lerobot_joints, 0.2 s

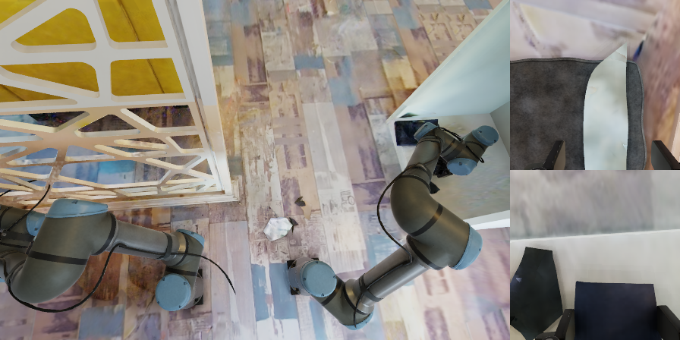R joints -136 -130 -70 -70 88 -135, 414 -882 106, 0 0 -100, 100 -2 0, 70. L joints -15 -119 -99 -40 98 -30, 268 871 75, -8 27 -96, 96 27 0, 75. Camera 60 3 1210, 34 -7 -94, -9 -100 4
{"right_j1.pos": -136.2, "right_j2.pos": -129.8, "right_j3.pos": -69.8, "right_j4.pos": -70.1, "right_j5.pos": 88.5, "right_j6.pos": -135.4, "right_grip.pos": 80, "left_j1.pos": -15.3, "left_j2.pos": -118.5, "left_j3.pos": -99.1, "left_j4.pos": -40.2, "left_j5.pos": 98.1, "left_j6.pos": -30.3, "left_grip.pos": 86}

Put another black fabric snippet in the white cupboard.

{"right_j1.pos": -136.2, "right_j2.pos": -130.4, "right_j3.pos": -70.6, "right_j4.pos": -68.7, "right_j5.pos": 88.5, "right_j6.pos": -135.4, "right_grip.pos": 34, "left_j1.pos": -15.3, "left_j2.pos": -118.5, "left_j3.pos": -99.1, "left_j4.pos": -40.2, "left_j5.pos": 98.1, "left_j6.pos": -30.3, "left_grip.pos": 87}
